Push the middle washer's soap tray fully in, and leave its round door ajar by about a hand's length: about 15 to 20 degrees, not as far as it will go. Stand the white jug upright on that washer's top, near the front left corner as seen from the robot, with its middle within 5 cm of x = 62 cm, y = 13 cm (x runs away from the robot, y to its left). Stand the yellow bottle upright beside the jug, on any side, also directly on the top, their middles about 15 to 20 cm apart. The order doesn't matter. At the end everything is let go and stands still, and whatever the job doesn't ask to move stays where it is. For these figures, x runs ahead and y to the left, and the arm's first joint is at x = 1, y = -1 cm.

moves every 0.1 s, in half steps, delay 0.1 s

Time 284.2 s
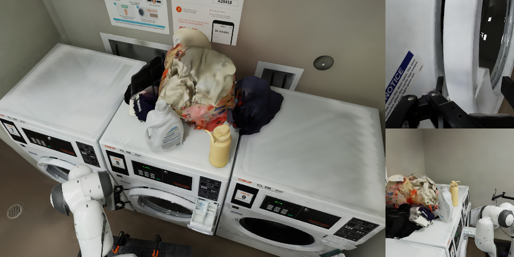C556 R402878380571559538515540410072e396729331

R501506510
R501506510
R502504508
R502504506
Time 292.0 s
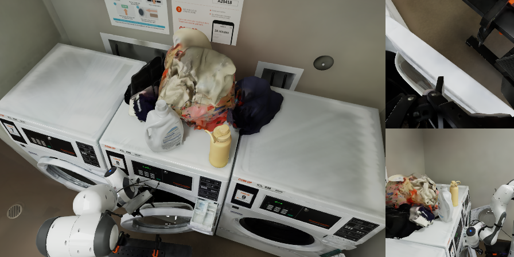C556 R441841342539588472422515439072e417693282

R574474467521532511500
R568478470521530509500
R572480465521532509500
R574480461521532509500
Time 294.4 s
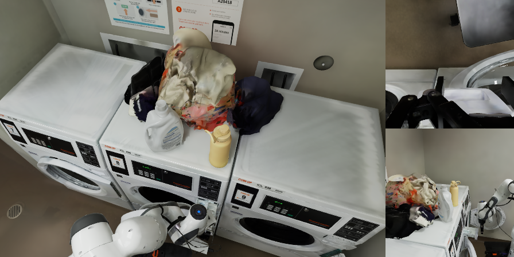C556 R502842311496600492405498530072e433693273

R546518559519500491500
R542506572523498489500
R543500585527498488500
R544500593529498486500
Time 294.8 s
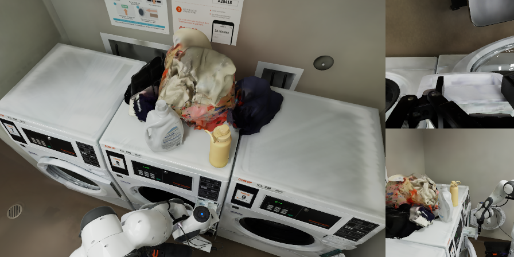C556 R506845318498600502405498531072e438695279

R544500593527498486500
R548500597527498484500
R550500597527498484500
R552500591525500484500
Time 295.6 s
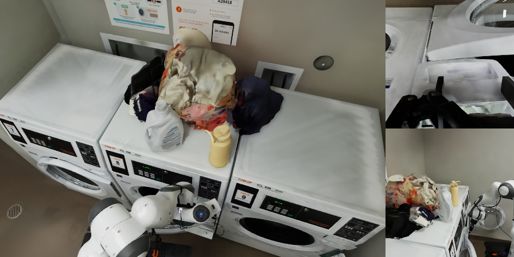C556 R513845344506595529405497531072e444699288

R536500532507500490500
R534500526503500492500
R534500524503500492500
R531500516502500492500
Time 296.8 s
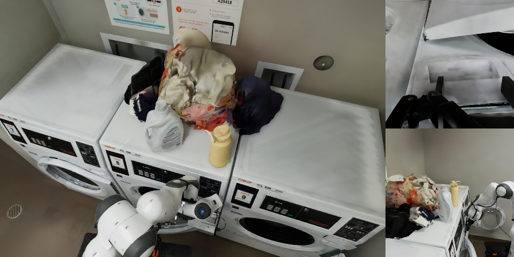C556 R516846353508593535405497530072e447702291

R524496507500500492500
R524496507500500492500
R522496507500500494500
R518496507
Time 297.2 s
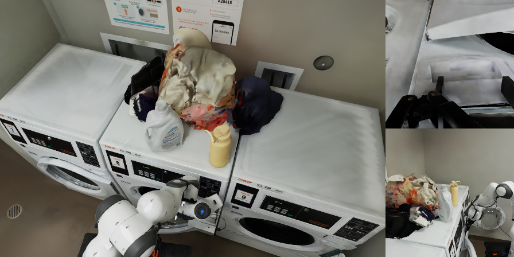C556 R517846352509593535405498530072e448702291

R517496509
R517494509
R515494509
R513494509
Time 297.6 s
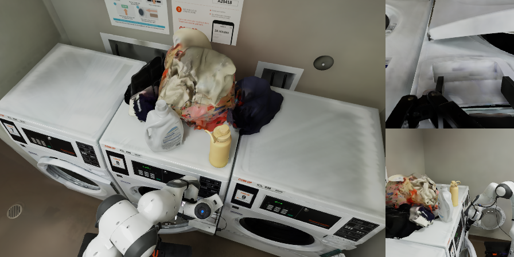C556 R518846352510593535405499530072e448702291

R513494509
R513494509
R513494509
R513494509
R513494509
R511494509
R511494509
R511494509
R504468494496502500515
R497444476490502501515
R475404459482502505512
R445372445477502509500
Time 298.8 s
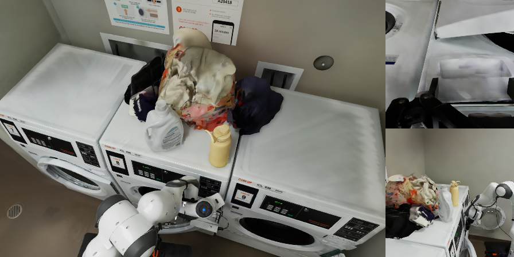C556 R521843352511594532404502529085e446701290

R409352450487504511500
R405390448493506508500
R391394455502508508500
R382402467506506506500
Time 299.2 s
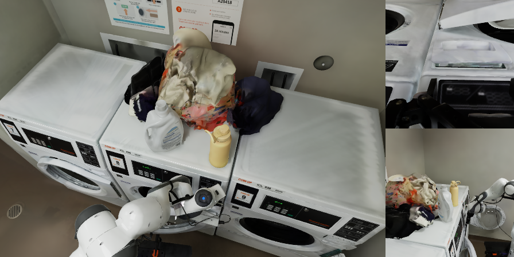C556 R518823351511595528404503528087e434695279

R375394480508506505500
R369382490510504503500
R365378494512504503500
R367378494512504501500
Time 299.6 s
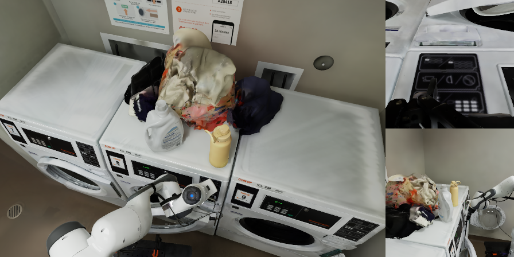C556 R508805355513593534405502530087e420692266

R371382492512506501500
R377386492512506501500
R381390493510506501500
R389394495510506501500
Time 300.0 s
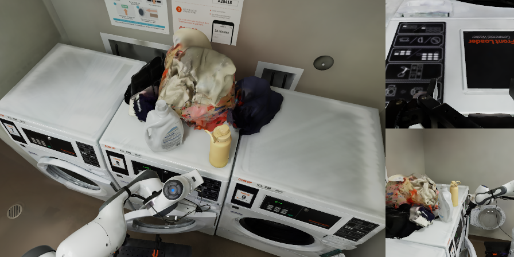C556 R494783361515589543405502530087e405694252

R396396500510506501500
R406394506514506501500
R413392513516506499500
R421390519518504499500
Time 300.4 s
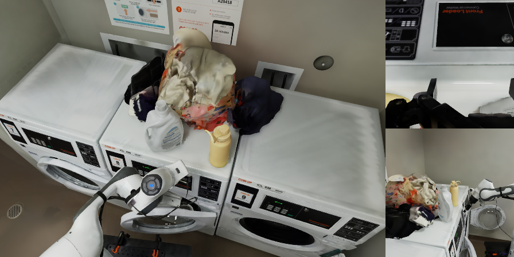C556 R481762366519584551405503531087e394698241

R423392523520504501500
R430392528520504501500
R434392532520504503500
R438392538522504503500
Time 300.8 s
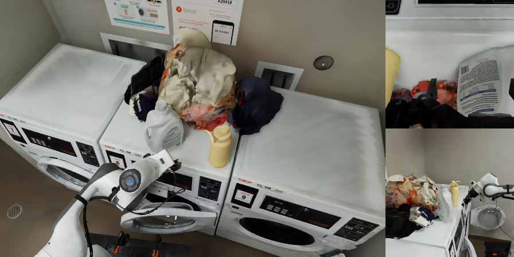C556 R472741373523575562405504531087e390702235

R442392542522504503500
R447392543522504501500
R449390547524504501500
R459392555524504501500
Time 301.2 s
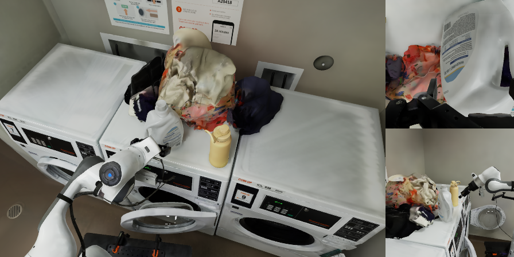C556 R463720381526565571405504531087e389703235

R470394564524504501500
R501414574522504501500
R527434582520504503500
R536472560512504505500
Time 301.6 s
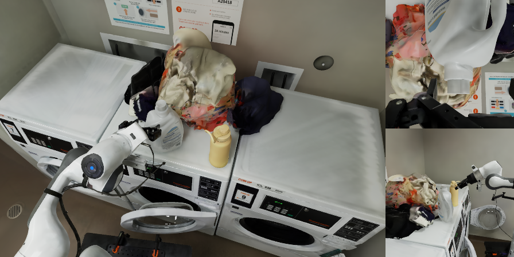C556 R457700391529553580405504532087e390701238

R532500536504504508500
R521516515500504508500
R512520499498504506500
R507520490498504506500
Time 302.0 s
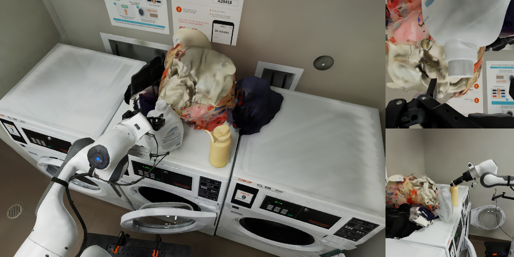C556 R461695398529549582405502532087e394698243

R507522488496504506500
R507524488496504506500
R507522488496504504500
R505520488
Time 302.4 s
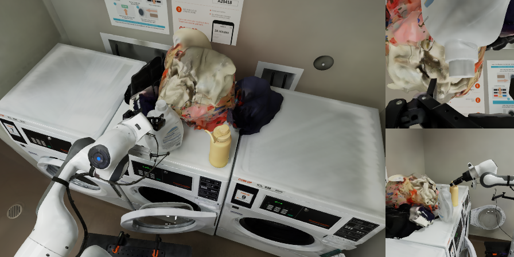C556 R461696398529549582405501533087e394698244

R501512490
R499506490
R500502492
R500498494
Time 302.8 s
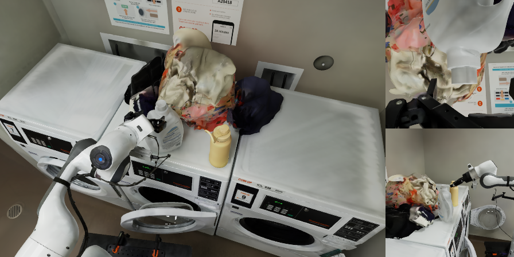C556 R462698398529550582406500533087e394698243

R500498496
hold
hold
hold
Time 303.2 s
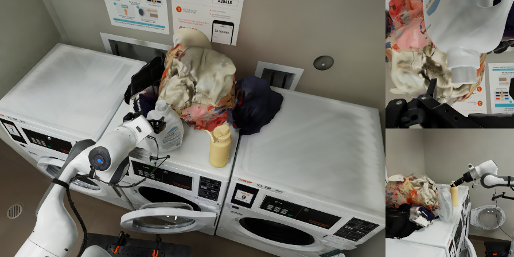C556 R461698397529550581406500533087e394698243

hold
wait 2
R507510520
R514522535
R521532553
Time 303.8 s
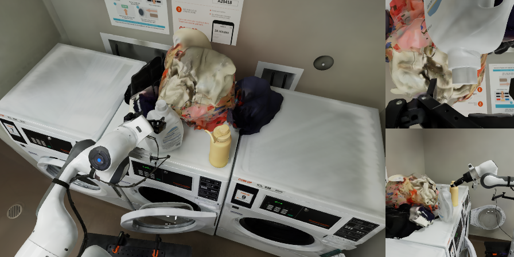C556 R462699397529551581406501534087e394698243

R524534565
R524532571
R522524567
R520514559
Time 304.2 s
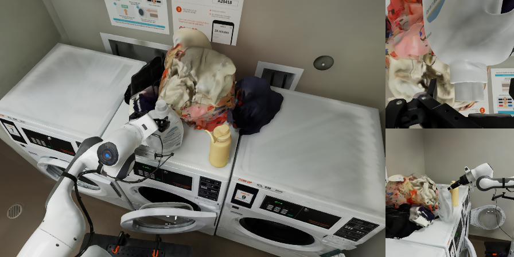C556 R465705403529552580406501534087e397696248

R513500545
R511496541
R508494538
R508494536
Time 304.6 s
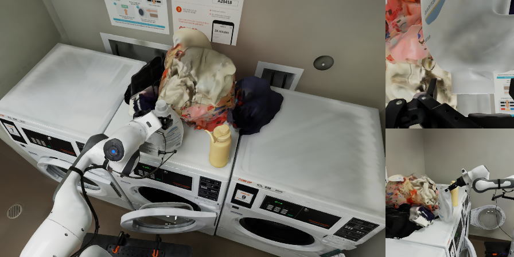C556 R467708408529552580406501534087e400694252

R508496536
R508496536
R508496536
R506496536
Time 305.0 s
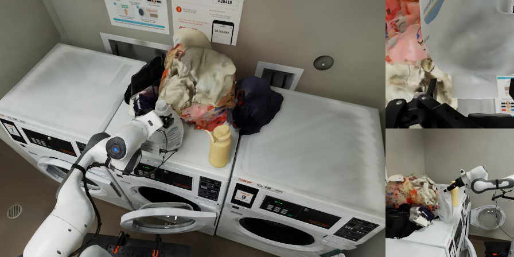C556 R468710410529552580406501534087e401694254

R506492530
R504490526
R501488522
R501486518
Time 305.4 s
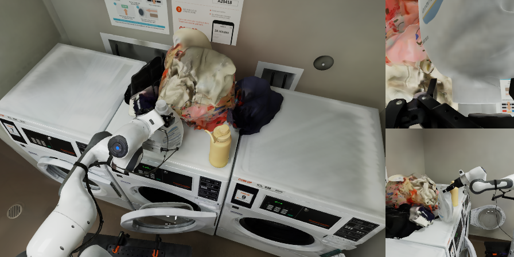C556 R468711412529552580406500534087e402693256

R501486518
R501486518
R501490516
R501494512
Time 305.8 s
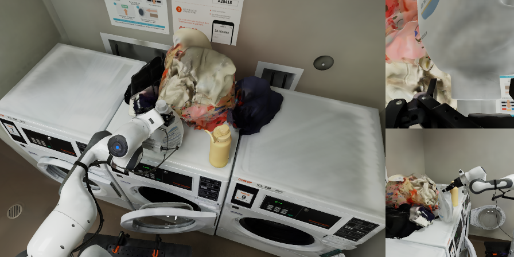C556 R468710413529551581406501534087e403693256

R502498506
hold
hold
hold
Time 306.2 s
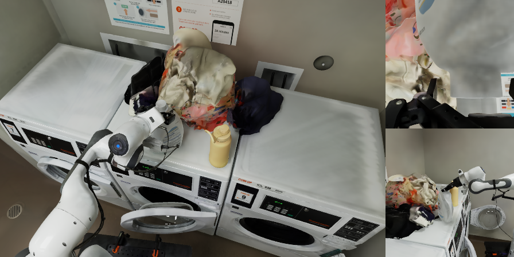C556 R469709414529550581406500534087e403693258

hold
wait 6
R498500498500500500460
R498500498500500500460
R498500498500500500460
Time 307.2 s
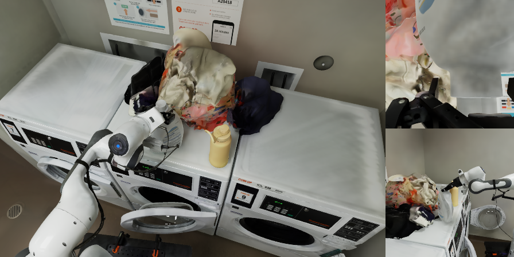C556 R469709414529550581406500534079e403693258

R498502498500500500460
R498502498500500500460
R500504498500500502460
R500504498500500502460
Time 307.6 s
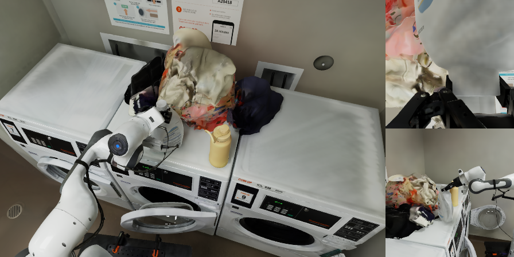C556 R469709414529550581406501534052e403693258

R500504498500500502460
R500504498500500502460
R500504498500500502460
R500504498
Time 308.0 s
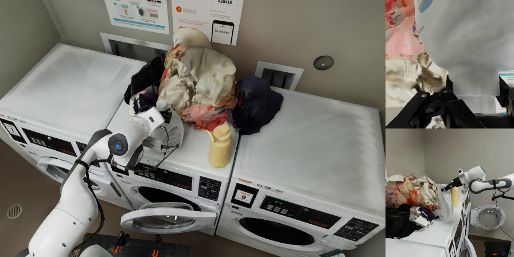C556 R469709414529550581406500534052e403693258

R500504498
R500504498
R500504498
R500492500
R500480500
R498468500
R498456500
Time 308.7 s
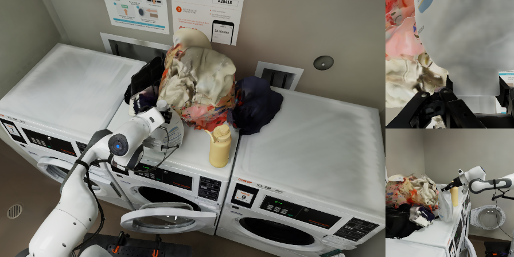C556 R469709414529550581406500534052e403693257

R496456502
R496458504
R498458506
R498458506
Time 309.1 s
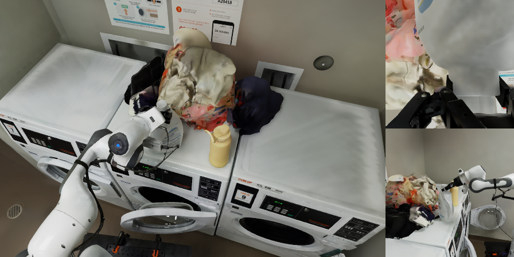C556 R469708413529552581406499534052e403693257

R498458506
R498458506
R500460506
R502470504
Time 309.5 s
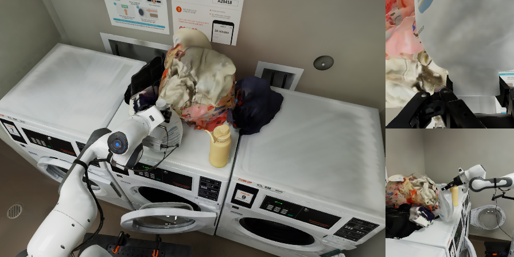C556 R468706414528551581406499534052e403693257

R504484504
R506498502
R504504502
R502506504
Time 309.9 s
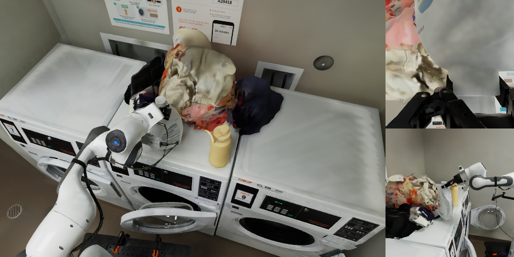C556 R468702414529550582406499534052e403693257

R500506504
R498504504
hold
hold
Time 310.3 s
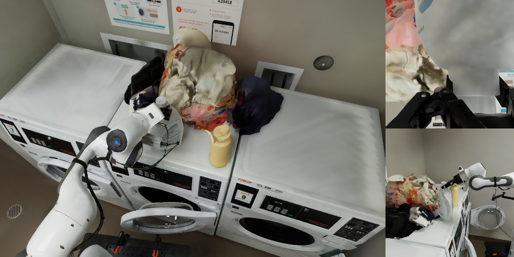C556 R469703414529551581406500534052e403693257

hold
hold
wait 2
R474496498
R448496495
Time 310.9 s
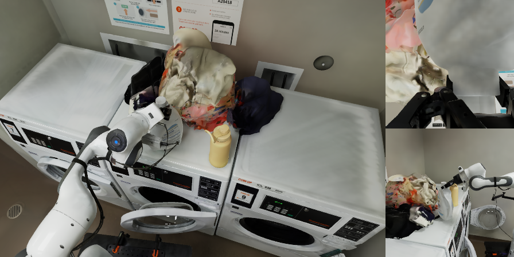C556 R468703414529551581406500534052e403693258

R419496493
R405496488
R403502480
R406506472
